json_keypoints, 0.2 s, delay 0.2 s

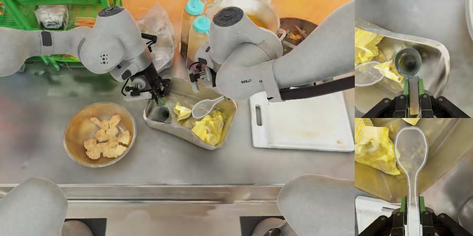R 460 -180 103, 2 -15 -99, 98 21 -2, 23. L 448 45 77, -25 -32 -92, 4 94 -34, 16. Camera -15 -2 855, 45 -2 -89, -1 -100 1
{"right": {"points": [458.3, -161.8, 221.4, 439.6, -184.9, 103.2, 481.2, -175.9, 102.6]}, "left": {"points": [477.0, 83.4, 186.3, 448.3, 62.3, 70.3, 446.7, 28.0, 82.7]}}

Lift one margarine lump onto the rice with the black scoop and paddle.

{"right": {"points": [461.7, -159.4, 218.4, 455.5, -180.8, 100.0, 475.6, -176.8, 100.0]}, "left": {"points": [485.2, 79.2, 178.9, 455.8, 49.7, 65.9, 455.0, 30.9, 72.8]}}
